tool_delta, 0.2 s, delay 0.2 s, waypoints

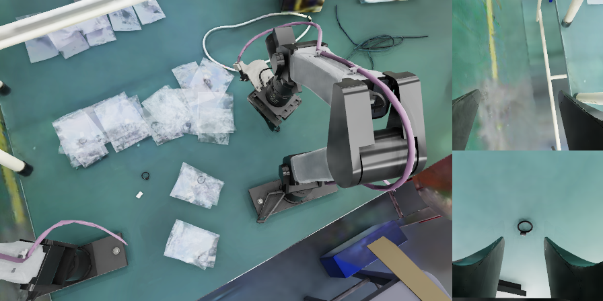R 142 672 362, -12 99 11, 71 0 70, 45. L -667 389 180, -29 55 79, 94 2 34, 87. Camera 709, 1 92 38, 100 -1 0

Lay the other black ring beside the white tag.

R494499513500500500499 L500500500500500500500
